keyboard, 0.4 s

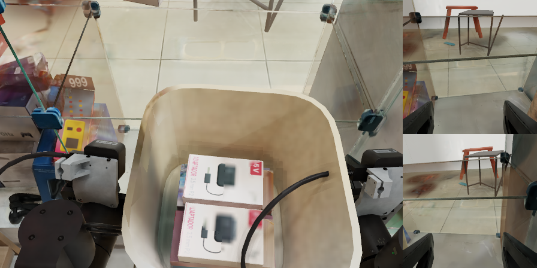R 179 409 262, -13 9 99, 99 9 13, 64. L -111 419 278, 16 14 98, 99 -3 -16, 63. Camera 809, 0 79 62, 100 0 0

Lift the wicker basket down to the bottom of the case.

R> f92 w6 L> f92 w5 z2
